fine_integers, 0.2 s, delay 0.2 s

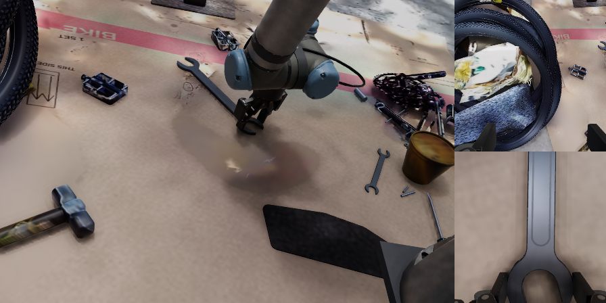R 668 -236 22, 12 11 -99, 63 -78 -1, 66. L 368 441 749, 48 -1 -88, -1 -100 0, 87. Camera -237 -61 708, 75 -11 -66, 3 -98 20
66808,-23633,2186,-28962,-10247,-2302,6616,36800,44062,74862,30423,-177,7699,8738

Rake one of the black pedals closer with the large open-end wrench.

67457,-26071,2172,-29572,-8860,-2321,2560,36801,44063,74864,30423,-178,7700,8743
